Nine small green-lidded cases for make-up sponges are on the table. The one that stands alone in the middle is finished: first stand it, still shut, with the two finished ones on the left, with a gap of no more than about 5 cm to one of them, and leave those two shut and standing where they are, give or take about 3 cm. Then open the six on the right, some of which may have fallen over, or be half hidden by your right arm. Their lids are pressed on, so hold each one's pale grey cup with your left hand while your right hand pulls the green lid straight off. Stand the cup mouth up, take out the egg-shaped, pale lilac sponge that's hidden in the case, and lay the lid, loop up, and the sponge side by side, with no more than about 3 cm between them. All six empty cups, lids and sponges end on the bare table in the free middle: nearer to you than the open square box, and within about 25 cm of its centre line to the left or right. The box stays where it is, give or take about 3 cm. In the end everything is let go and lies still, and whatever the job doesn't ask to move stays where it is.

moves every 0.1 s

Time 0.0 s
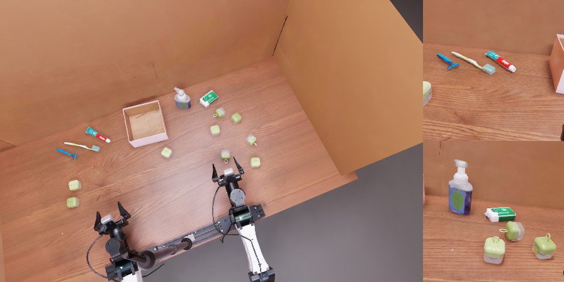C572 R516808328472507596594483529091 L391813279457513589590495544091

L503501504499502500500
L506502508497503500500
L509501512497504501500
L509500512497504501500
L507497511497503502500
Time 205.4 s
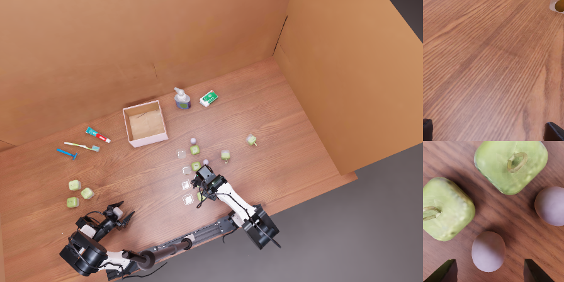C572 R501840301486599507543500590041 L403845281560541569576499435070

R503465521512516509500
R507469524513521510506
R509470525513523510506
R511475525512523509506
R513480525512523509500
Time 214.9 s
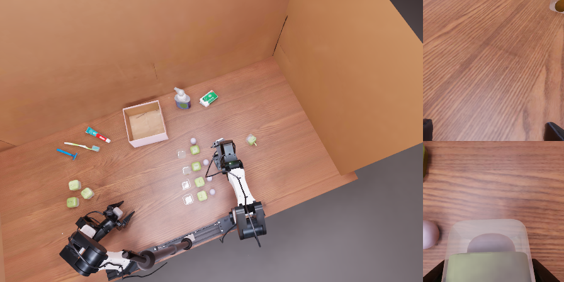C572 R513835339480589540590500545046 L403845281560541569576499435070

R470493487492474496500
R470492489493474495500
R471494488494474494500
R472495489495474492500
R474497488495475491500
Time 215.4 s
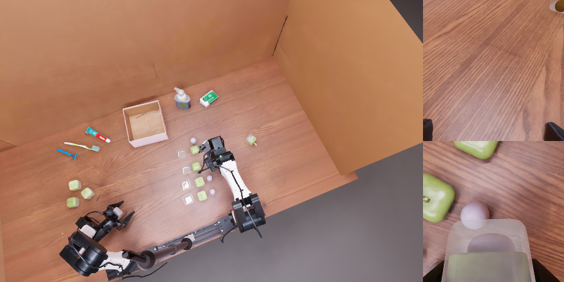C572 R502832334477595521570501571046 L403845281560541569576499435070

R475498489496475491500
R477498489496476490500
R478499489496476489500
R478499490496476489500
R479500490497476489500
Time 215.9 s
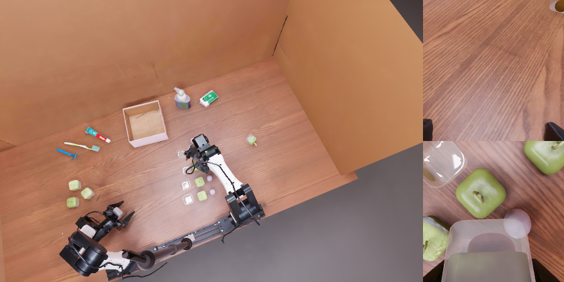C572 R492831330484598506544502590046 L403845281560541569576499435070

R479501490497476489500
R479501489496476488500
R479501489499476487500
R479502490502477487500
R480502489503477487500
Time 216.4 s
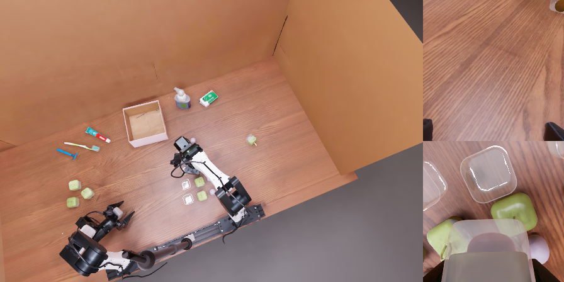C572 R481831325496600499514501599046 L403845281560541569576499435070

R481502490503477486500
R481503491504477485500
R481503491505477485500
R481503491505477485500
R481503491504477485500
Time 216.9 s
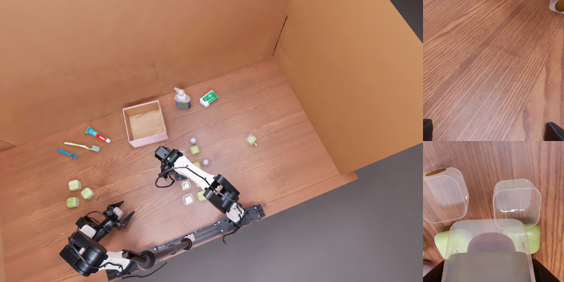C572 R471831320513599503483499599046 L403845281560541569576499435070

R481503492505477485500
R482504493505477485500
R483504493505477485500
R484504494505477485500
R482507493507477486500
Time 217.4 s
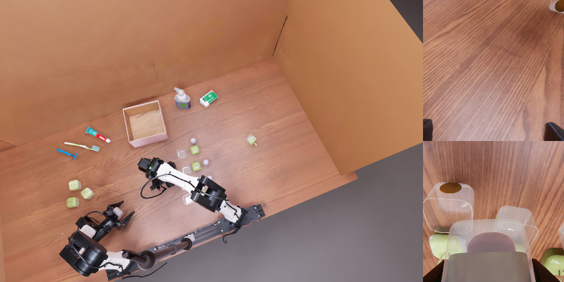C572 R461832316526596513455501589046 L403845281560541569576499435070

R479508492509476486500
R480511492510476486500
R481513493511477486500
R485517496511478487500
R487519498511481488500
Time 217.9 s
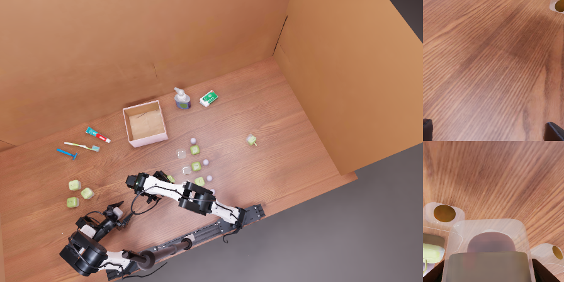C572 R453838311534589530431502572046 L403845281560541569576499435070

R492515501509486490500
R497515503507491493500
R498514504505495496500
R501514503503497497500
R505516500502497495500
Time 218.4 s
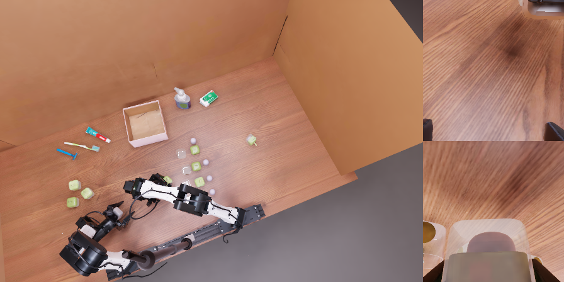C572 R449843312533587538425499566046 L403845281560541569576499435070

R507516499502497495500
R509517498501498494500
R510518498501498493500
R510519497501498493500
R510517497501498493500
